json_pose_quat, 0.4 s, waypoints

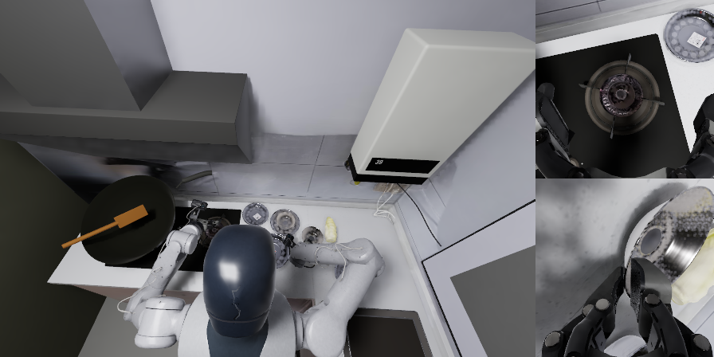R 434 -302 31, 53 -31 -79, 68 -40 61, 6. L 453 242 261, 79 -12 -60, -17 -99 -3, 121. Camera -49 -66 1205, 64 2 -77, 5 -100 2
{"right": {"position": [0.434, -0.302, 0.031], "rotation": [0.281, 0.820, 0.472, 0.161], "gripper": 0.006}, "left": {"position": [0.453, 0.242, 0.261], "rotation": [0.026, 0.891, -0.080, 0.446], "gripper": 0.121}}

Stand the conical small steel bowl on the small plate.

{"right": {"position": [0.441, -0.288, 0.079], "rotation": [0.280, 0.813, 0.482, 0.167], "gripper": 0.000}}
